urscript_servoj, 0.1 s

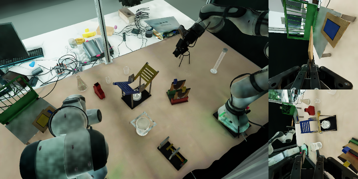R joints -15 -15 17 -131 60 99 -23, 433 -290 389, -9 81 -58, -1 -58 -81, 35. L joints 22 -13 -39 -159 87 123 -59, 442 614 224, 46 80 -38, -16 -34 -93, 5. Camera -189 381 1154, 52 -29 -80, -49 -87 0
servoj([-0.2570, -0.2545, 0.2888, -2.2928, 1.0421, 1.7291, -0.3982]) # right
rq_move(153) # right
servoj([0.3787, -0.2314, -0.6872, -2.7803, 1.5173, 2.1452, -1.0256]) # left
rq_move(239) # left

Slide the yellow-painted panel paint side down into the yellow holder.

servoj([-0.2410, -0.1695, 0.2743, -2.2660, 1.1520, 1.6700, -0.4972]) # right
rq_move(151) # right
servoj([0.2995, -0.3959, -0.6124, -2.7587, 1.2343, 2.2891, -0.7243]) # left
rq_move(255) # left
